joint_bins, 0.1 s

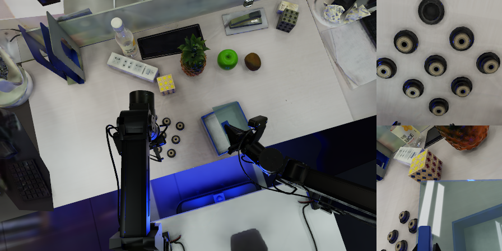R joints 47 85 38 26 19 51, 329 -22 139, 83 43 -36, 10 -75 -66, 8. L joints -13 113 110 -85 0 -110, 370 215 143, -2 1 -100, 99 11 -1, 31. Camera 274 132 882, 13 -4 -99, -26 -96 1

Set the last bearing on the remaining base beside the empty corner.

134 136 134 124 138 120 0 128 128 128 128 128 128 91
